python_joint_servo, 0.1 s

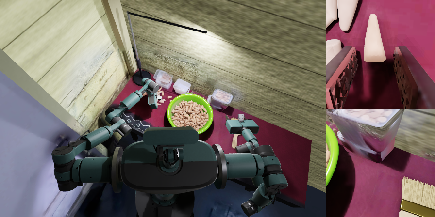R joints 77 -82 68 141 -18 -75 -158, 332 -418 187, 82 1 -58, -1 -100 -2, 86. L joints -134 -118 125 -37 -15 78 46, 525 49 21, 1 -21 -98, -100 -3 0, 26. Camera -137 31 1237, 45 -2 -89, -3 -100 1
right.servo_j([1.342, -1.439, 1.178, 2.455, -0.321, -1.303, -2.756])
right.gripper.move(0.086)
left.servo_j([-2.333, -2.062, 2.179, -0.644, -0.266, 1.366, 0.807])
left.gripper.move(0.026)

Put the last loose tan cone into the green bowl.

left.servo_j([-2.330, -2.062, 2.178, -0.619, -0.268, 1.336, 0.824])
left.gripper.move(0.025)
